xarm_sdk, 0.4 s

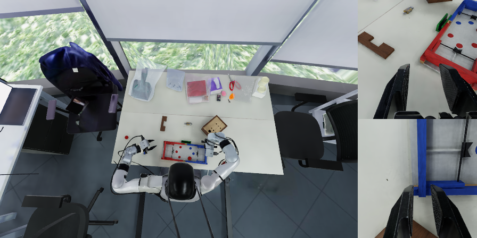R 228 -180 52, -22 0 -98, 8 100 -1, 20. L 236 190 96, 42 -77 -47, -88 -48 1, 37. Camera 70 26 1122, 32 0 -95, 5 -100 1
right.set_servo_cartesian([228.0, -180.3, 52.3, -179.1, -12.7, 175.2])
right.set_gripper_position(208)
left.set_servo_cartesian([236.2, 190.3, 95.6, 179.0, -61.9, -60.2])
left.set_gripper_position(380)

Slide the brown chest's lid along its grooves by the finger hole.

right.set_servo_cartesian([258.7, -175.8, 74.9, -182.7, -10.6, 161.6])
right.set_gripper_position(215)
left.set_servo_cartesian([236.1, 190.3, 95.8, 179.2, -61.9, -60.3])
left.set_gripper_position(389)
